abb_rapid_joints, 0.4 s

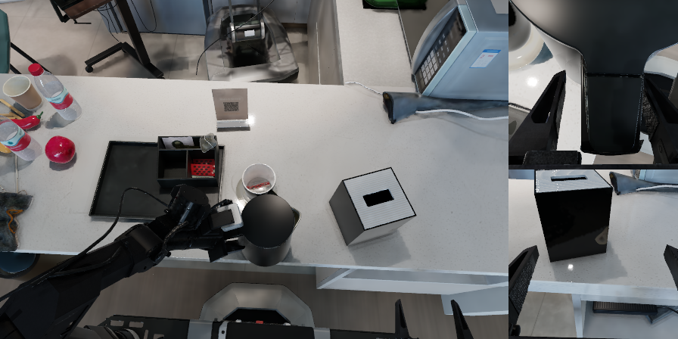R joints 1 0 -2 2 2 -1, 121 -323 163, 100 5 -4, 5 -100 2, 101. L joints -37 95 -50 4 -23 27, 252 66 137, 24 -67 -71, -94 -33 0, 55. Camera 67 18 855, 44 2 -90, 6 -100 0
T_ROB_R: MoveAbsJ [0.8,0.3,-1.9,1.9,1.6,-1.1], vmax, fine, tool0;
T_ROB_R: g_MoveTo 101.0;
T_ROB_L: MoveAbsJ [-37.0,94.6,-50.2,4.2,-22.9,27.0], vmax, fine, tool0;
T_ROB_L: g_MoveTo 55.5;

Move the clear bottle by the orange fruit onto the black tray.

T_ROB_L: MoveAbsJ [-33.6,89.6,-52.3,12.6,-25.6,29.8], vmax, fine, tool0;
T_ROB_L: g_MoveTo 56.2;
